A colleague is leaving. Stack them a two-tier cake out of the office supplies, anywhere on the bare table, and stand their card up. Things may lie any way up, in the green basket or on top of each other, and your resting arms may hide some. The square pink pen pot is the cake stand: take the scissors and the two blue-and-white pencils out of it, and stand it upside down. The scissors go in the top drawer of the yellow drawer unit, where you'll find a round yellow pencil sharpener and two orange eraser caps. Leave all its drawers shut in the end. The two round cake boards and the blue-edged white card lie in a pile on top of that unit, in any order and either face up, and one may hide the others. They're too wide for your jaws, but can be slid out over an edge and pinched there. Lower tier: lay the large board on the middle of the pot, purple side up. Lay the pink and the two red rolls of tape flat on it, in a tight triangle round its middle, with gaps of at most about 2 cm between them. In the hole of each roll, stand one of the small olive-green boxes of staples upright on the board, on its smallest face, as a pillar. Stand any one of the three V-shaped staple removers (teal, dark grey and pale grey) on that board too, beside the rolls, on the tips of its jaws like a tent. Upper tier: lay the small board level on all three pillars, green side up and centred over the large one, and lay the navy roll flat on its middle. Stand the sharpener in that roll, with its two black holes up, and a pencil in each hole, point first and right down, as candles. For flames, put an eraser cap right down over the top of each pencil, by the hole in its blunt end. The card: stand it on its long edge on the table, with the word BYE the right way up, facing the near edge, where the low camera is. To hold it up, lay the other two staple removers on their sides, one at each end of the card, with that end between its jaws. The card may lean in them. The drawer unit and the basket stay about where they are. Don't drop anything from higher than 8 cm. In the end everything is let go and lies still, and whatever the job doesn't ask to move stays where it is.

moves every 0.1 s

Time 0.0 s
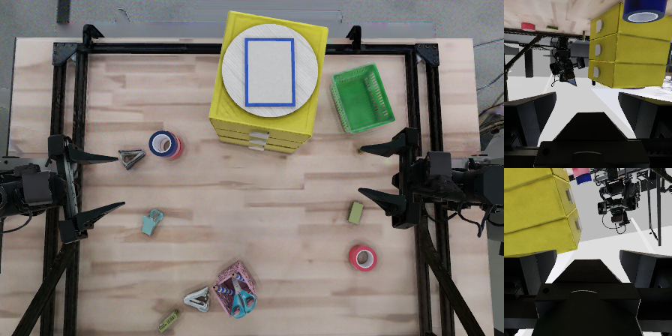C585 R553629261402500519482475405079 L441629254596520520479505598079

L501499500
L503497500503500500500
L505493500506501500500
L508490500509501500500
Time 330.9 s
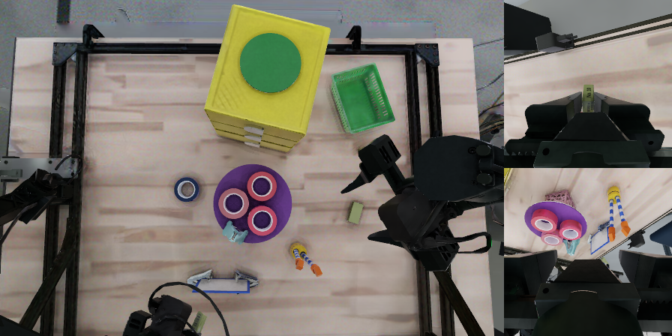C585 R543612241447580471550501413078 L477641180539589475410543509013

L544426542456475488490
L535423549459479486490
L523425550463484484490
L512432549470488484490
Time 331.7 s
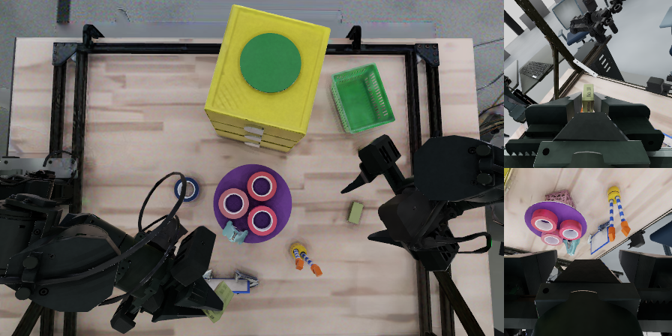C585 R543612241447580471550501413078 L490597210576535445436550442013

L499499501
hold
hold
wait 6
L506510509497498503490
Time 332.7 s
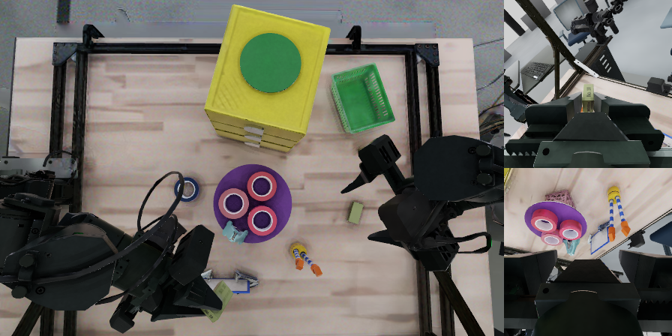C585 R543612241447580471550501413078 L490597211577535446436550441013

L517537532489492511490
L524567559480485519490
L518583575474482523490
L504576571473483520490
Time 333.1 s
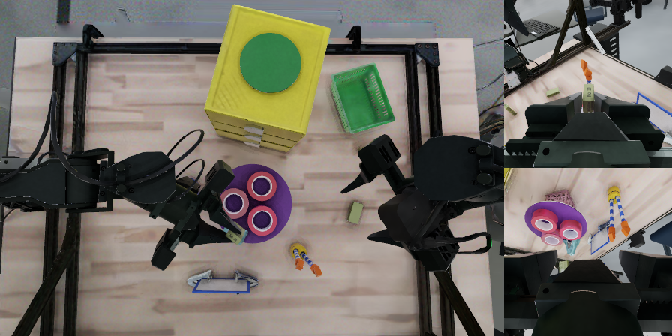C585 R543612241447580471550501413078 L495623234579539452443515419013

L496551549480488513490
L496522520492494506490
L499504503
hold
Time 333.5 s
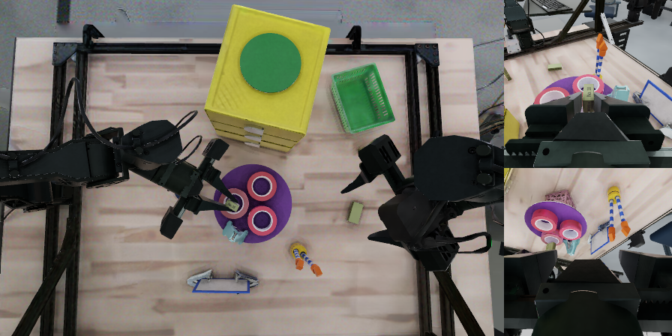C585 R543612241447580471550501413078 L494632243579540454450499413013

hold
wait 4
L500504500499501499490
L500507500498501497490
L500512500
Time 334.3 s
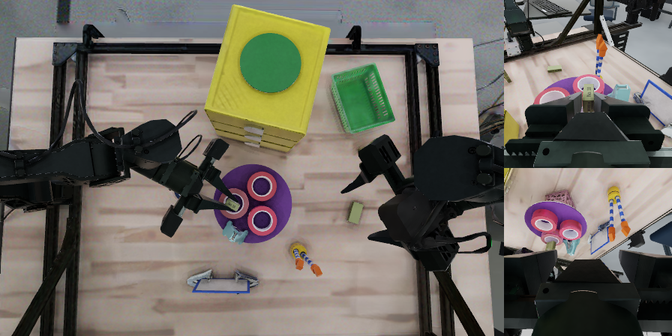C585 R543612241447580471550501413078 L494633243580537453449500414013

L500515500
L500511499
L500510500
L500511499
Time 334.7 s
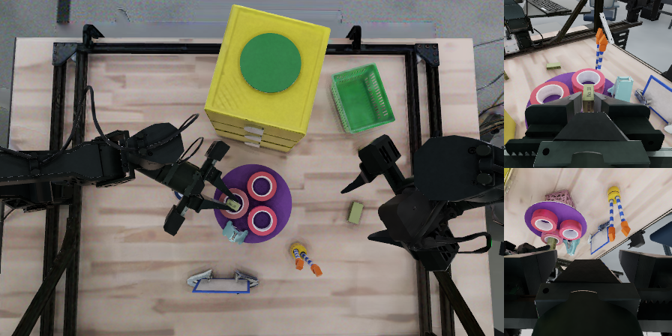C585 R543612241447580471550501413078 L494638243580536453449500414013

L500510500
L500508500
L500504500500500500514
L499503500500500501513
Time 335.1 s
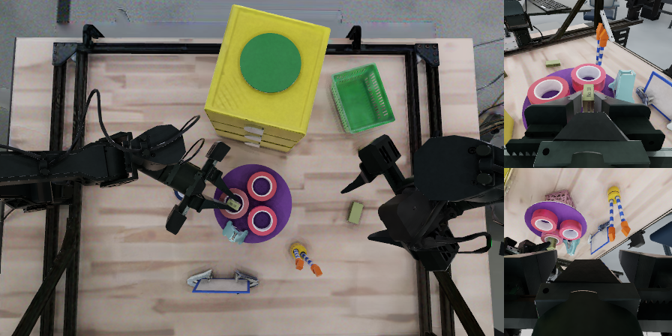C585 R543612241447580471550501413078 L494640243580536453449500414019

L499501500500500500511
hold
hold
hold
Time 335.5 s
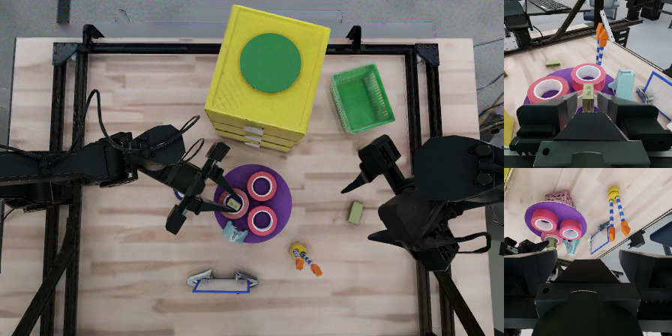C585 R543612241447580471550501413078 L494640243580536453449500414025

hold
L496499503
L493497505
L493497504
L494497503
